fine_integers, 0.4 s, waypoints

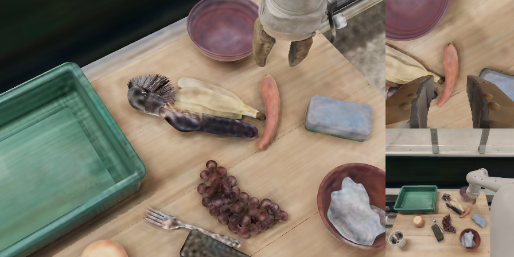R 646 -218 109, 0 0 -100, -58 -81 0, 61. Camera 331 208 786, 38 -30 -87, -61 -79 0
64574,-21778,10949,-29883,9651,-58,6092

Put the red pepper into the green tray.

64807,-21991,1486,-29890,9643,-86,6001
